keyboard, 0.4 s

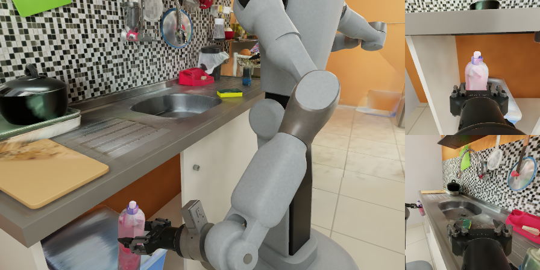R 270 144 1439, -92 23 -30, -34 -11 94, 88. L -187 475 529, -83 30 46, 49 3 87, 56. Camera 304, 0 37 93, 100 0 0

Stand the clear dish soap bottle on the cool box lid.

R> d17 f4 w25 k1 e2 L> a29 f33 w17 q3 l1 x40
